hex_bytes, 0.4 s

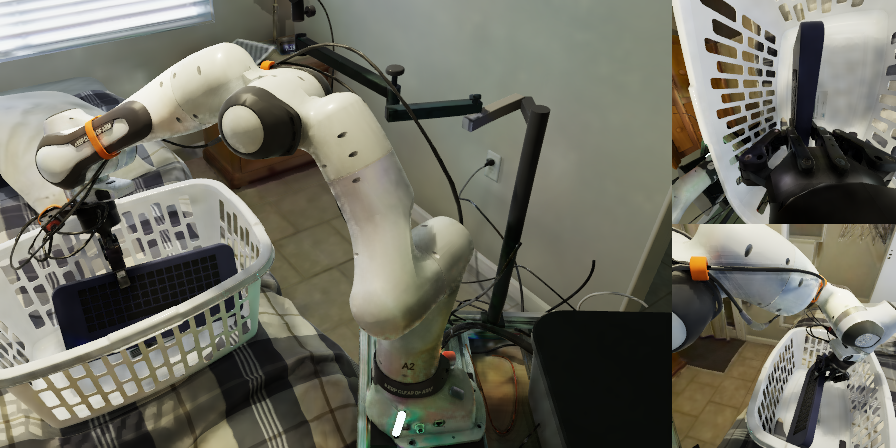R -439 810 886, 24 91 -34, -44 41 80, 26. Camera 980, 0 60 80, 100 0 0

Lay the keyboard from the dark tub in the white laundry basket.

944812975800800800FFF
